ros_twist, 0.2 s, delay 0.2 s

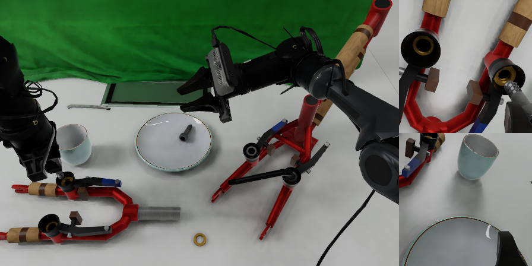R 470 53 149, -2 90 -44, 92 19 34, 34. L 326 279 126, 10 -1 -99, 93 37 9, 21. Camera 33 40 536, 67 -3 -75, 0 -100 3

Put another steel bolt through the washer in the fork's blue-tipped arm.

right_twist: {linear: {x: 0.000, y: 0.000, z: 0.000}, angular: {x: 0.00, y: 0.00, z: 0.00}}
right_gripper: {position: 0.034}
left_twist: {linear: {x: 0.005, y: 0.005, z: -0.020}, angular: {x: 0.01, y: 0.09, z: 0.04}}
left_gripper: {position: 0.009}
